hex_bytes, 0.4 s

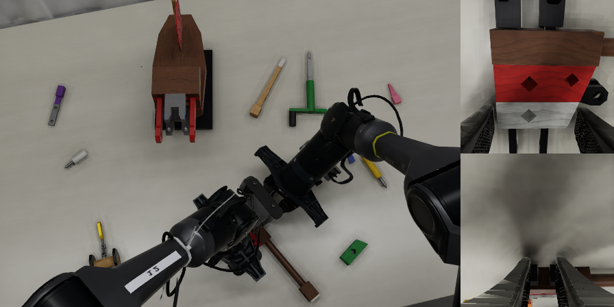R 68 888 209, -50 77 -39, 62 0 -79, 19. L -2 886 145, 0 100 0, 62 0 -79, 63. Camera 904, 0 94 33, 100 0 0

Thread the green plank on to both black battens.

80681A6E78048197FED1D7E98066E97F58677FC604
